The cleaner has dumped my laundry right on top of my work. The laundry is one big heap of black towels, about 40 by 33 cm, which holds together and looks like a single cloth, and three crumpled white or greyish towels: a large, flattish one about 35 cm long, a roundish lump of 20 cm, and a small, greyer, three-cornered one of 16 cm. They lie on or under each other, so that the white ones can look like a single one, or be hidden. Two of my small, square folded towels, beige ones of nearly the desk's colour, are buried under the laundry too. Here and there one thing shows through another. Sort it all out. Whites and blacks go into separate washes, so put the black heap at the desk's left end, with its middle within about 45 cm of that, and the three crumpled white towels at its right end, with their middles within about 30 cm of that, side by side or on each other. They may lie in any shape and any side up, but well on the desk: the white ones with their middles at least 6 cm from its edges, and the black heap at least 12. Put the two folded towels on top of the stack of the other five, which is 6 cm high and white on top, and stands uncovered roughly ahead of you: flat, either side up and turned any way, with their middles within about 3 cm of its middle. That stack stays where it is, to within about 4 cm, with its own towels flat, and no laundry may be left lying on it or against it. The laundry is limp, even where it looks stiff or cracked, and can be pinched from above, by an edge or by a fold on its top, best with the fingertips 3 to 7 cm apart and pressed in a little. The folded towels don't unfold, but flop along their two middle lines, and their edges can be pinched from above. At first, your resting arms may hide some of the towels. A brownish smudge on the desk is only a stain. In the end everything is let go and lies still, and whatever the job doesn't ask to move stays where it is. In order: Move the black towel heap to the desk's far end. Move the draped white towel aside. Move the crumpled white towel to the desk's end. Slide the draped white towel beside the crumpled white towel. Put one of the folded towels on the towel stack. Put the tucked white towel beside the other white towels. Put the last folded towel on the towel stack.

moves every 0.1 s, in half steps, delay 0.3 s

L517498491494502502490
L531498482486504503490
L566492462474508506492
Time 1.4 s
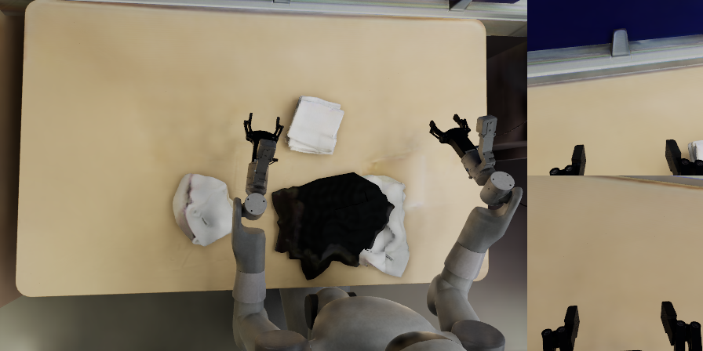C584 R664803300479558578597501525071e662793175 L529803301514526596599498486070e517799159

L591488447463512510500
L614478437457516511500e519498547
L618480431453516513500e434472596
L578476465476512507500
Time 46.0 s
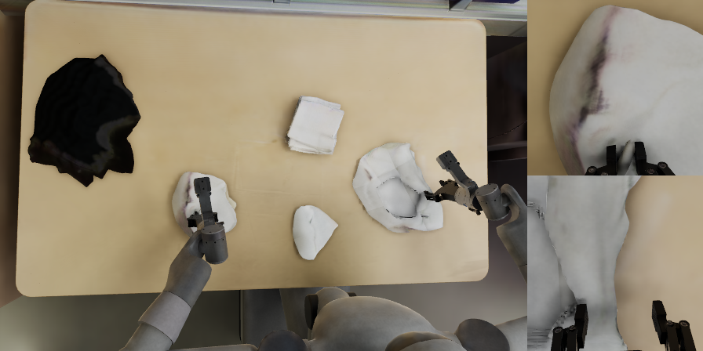C584 R672834249491598515585500553056e708743170 L482834231483595525598513514015e456729159

L502504492496508500489
L502504492498502500489
L502498494
L502492494
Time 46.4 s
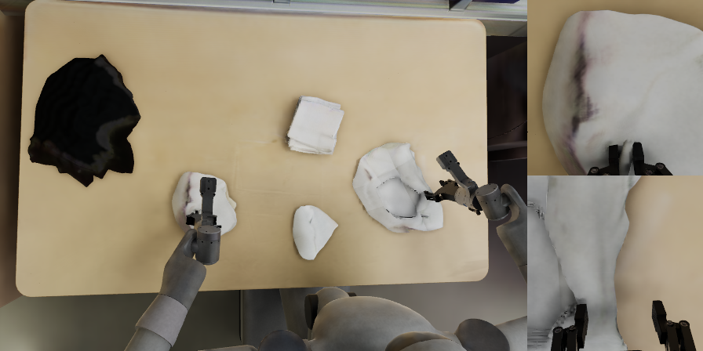C584 R672834249491598515585500553056e708743170 L482834231489596525599513497012e456728157

L502474496
L500460504
L503442518502502498492
L509432525504504498492
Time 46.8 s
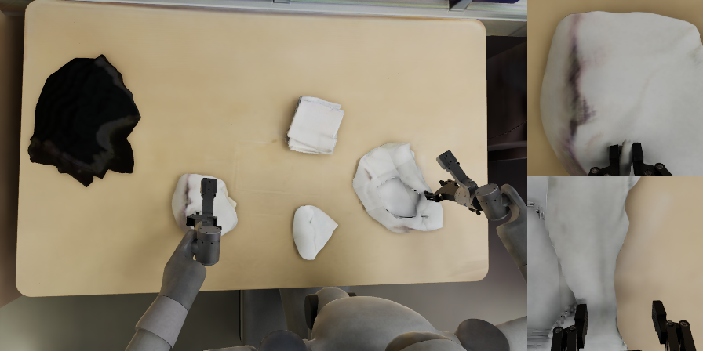C584 R672834249491598515585500553056e708743170 L483833230489597523599512496010e456728156

L516420541506506498492
L525416550506510496492
L538416560508514494492
L550420561508516494492
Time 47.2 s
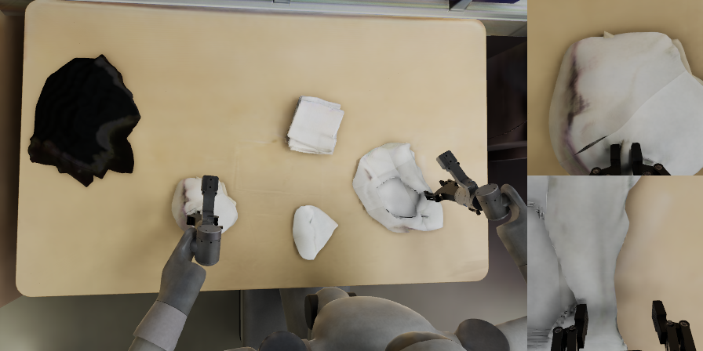C584 R672834249491598515585500553056e708743170 L484822232491597523599511494009e456726154

L569436558508518494492
L583450553506520494492
L598466540504524494492
L606474536506524492492
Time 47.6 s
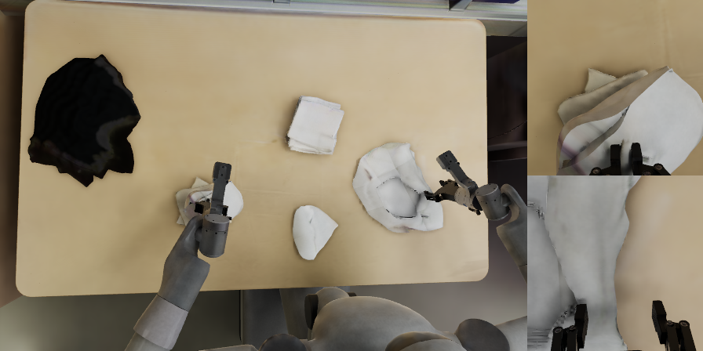C584 R672834249491598515585500553056e708743170 L493807242497596527599507484009e456727158

L613478525504524492492
L613478519504524492492
L605478512504524492492
L596480508504520494492e521518555
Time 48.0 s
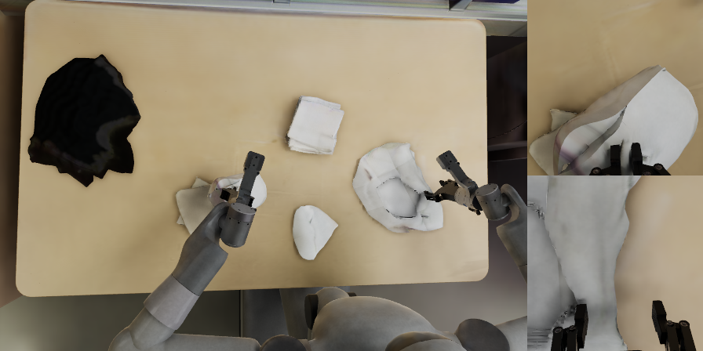C584 R672834249491598515585500553056e708743170 L512801249506596529595503469009e457731170

L568484504504514496492
L548490501502510496492
L522496501
L510496503
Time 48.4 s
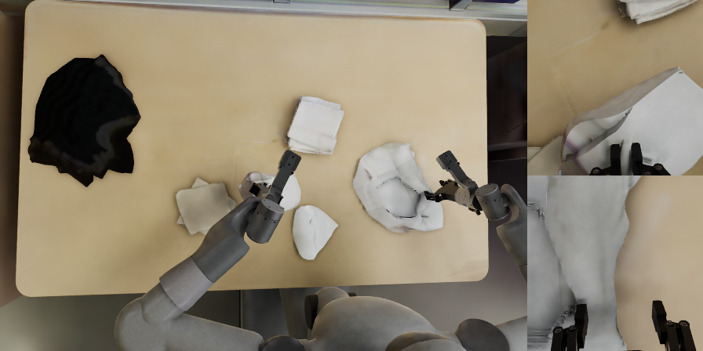C584 R672834249491598515585500553056e708743170 L532798251514594530590500456009e461734181

L502496504
L502496504
L502496504
L502496502
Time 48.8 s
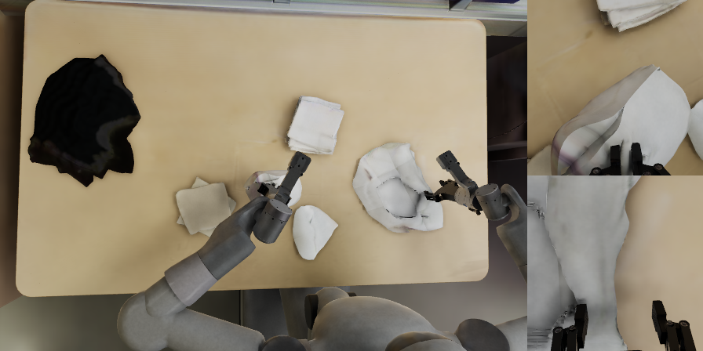C584 R672834249491598515585500553056e708743170 L536798250516594529588499453009e462735184

hold
hold
hold
hold
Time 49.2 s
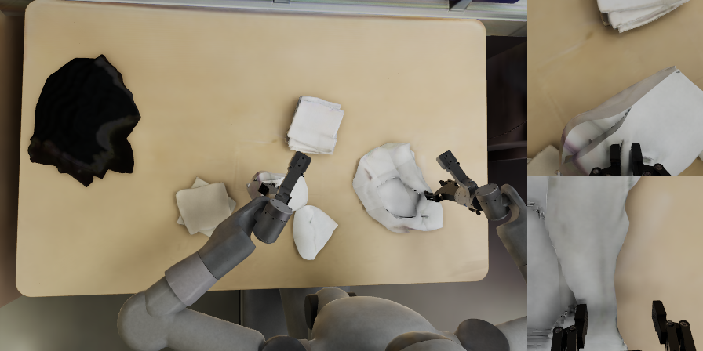C584 R672834249491598515585500553056e708743170 L536797251516594530588499453009e462735184

hold
hold
hold
hold
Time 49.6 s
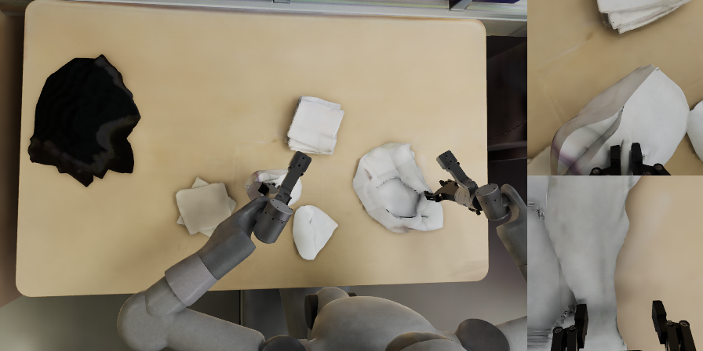C584 R672834249491598515585500553056e708743170 L536797251516594530588500453009e462735184

hold
hold
hold
hold
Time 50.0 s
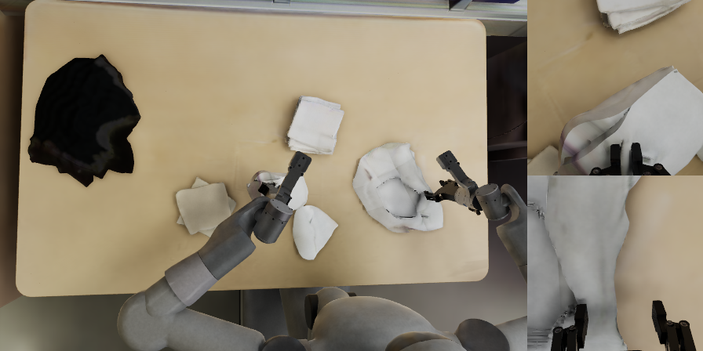C584 R672834249491598515585500553056e708743170 L536797251516594530588500453009e462735184

hold
hold
hold
hold
